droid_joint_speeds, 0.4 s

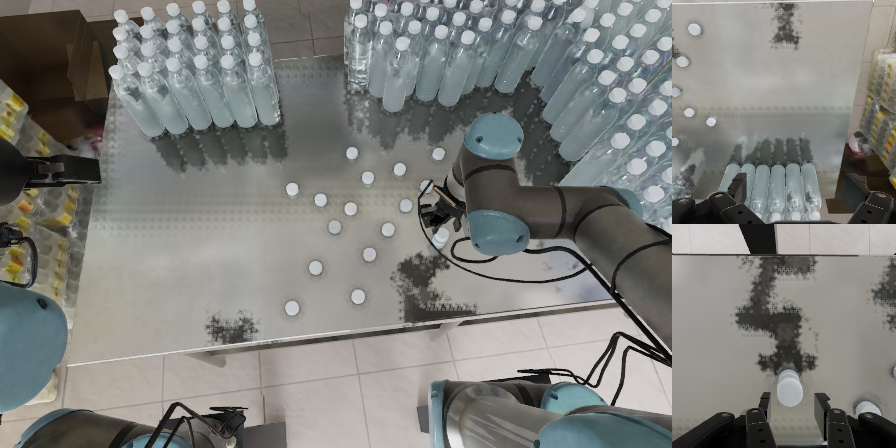R joints 82 -97 133 -126 -90 -8, 383 -226 88, 0 0 -100, 0 100 0, 43. L joints 73 -126 112 -102 -82 -15, 373 363 413, 47 0 -88, 1 100 0, 87. Camera 55 27 866, 42 -3 -91, -11 -99 -2

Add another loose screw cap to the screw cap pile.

[0.28, 0.69, -0.40, -0.29, 0.00, 0.28, 0.52, 0.00, 0.00, 0.00, 0.00, 0.00, 0.00, 0.01]
